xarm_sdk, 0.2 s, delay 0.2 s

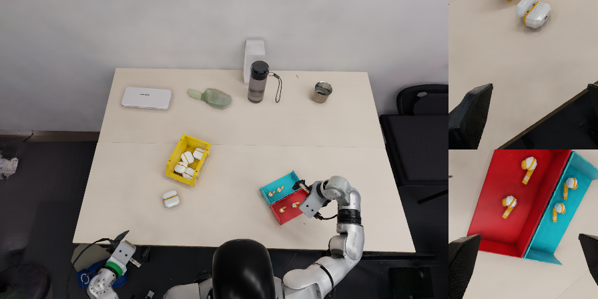R 282 -247 89, 10 33 -94, 64 70 31, 82. L 175 315 73, 75 -40 -53, -58 -78 -22, 82. Camera 49 33 998, 43 -2 -90, -6 -100 -1
right.set_servo_cartesian([282.3, -246.8, 88.8, 161.8, -8.1, 140.1])
right.set_gripper_position(850)
left.set_servo_cartesian([175.2, 314.6, 73.4, -157.2, -54.8, -55.7])
left.set_gripper_position(850)

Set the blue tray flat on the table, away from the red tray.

right.set_servo_cartesian([308.7, -258.7, 80.2, 175.1, 0.5, 162.9])
